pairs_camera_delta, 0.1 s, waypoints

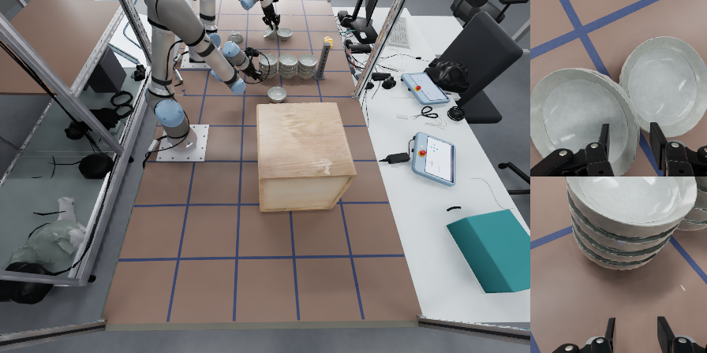R -42 -608 1395, 43 9 90, 82 38 -43, 40. L 70 -1080 1636, 35 36 86, 84 28 -46, 39. Camera 997, 2 -48 -88

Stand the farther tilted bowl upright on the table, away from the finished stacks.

R: position x=+24 y=+46 z=-88 rotation rx=-21.0 ry=-9.1 rz=-13.5 grip=+1 | L: position x=+2 y=+2 z=+2 rotation rx=-0.2 ry=+0.0 rz=+0.4 grip=-39
